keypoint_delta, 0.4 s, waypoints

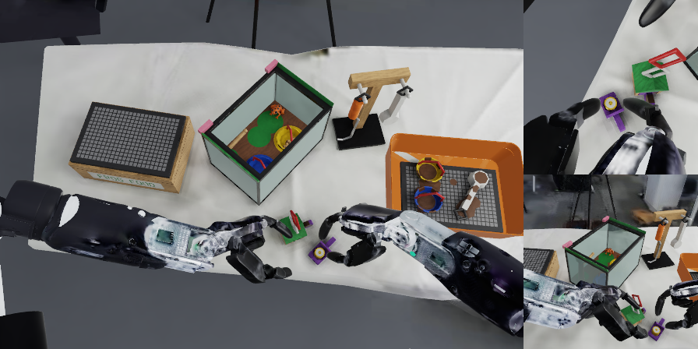R 114 706 141, -59 78 -19, -31 0 95, 26, tips 20 2 148, 13 51 146, 0 30 93, -13 21 91, -33 33 92. L 40 644 120, 94 33 -11, 5 20 98, 54, tips 19 -1 149, 29 72 138, 28 31 78, 40 30 74, 52 31 72. Camera 770, 0 93 37, 100 0 0

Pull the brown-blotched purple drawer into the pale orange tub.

R500500500502500494498500506t500500500i500499500 L499504492464551537478571519t500500500i500500500
